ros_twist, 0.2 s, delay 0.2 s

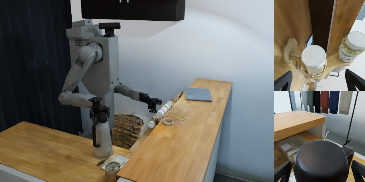R 327 -600 266, 64 -76 -9, -76 -65 0, 89. L 550 -58 136, 78 -61 -15, 17 -2 99, 78. Base. Head -60 42. Camera 1037 -1832 960, -33 88 -34, 94 35 0

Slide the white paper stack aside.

right_twist: {linear: {x: -0.103, y: 0.165, z: 0.003}, angular: {x: 0.07, y: 0.03, z: -0.04}}
right_gripper: {position: 0.090}
left_twist: {linear: {x: 0.000, y: 0.000, z: 0.000}, angular: {x: 0.00, y: 0.00, z: 0.00}}
left_gripper: {position: 0.080}
cmd_vel: {linear: {x: 0.000, y: 0.000}, angular: {z: 0.00}}
head: {pan: 0.00, tilt: 0.00}
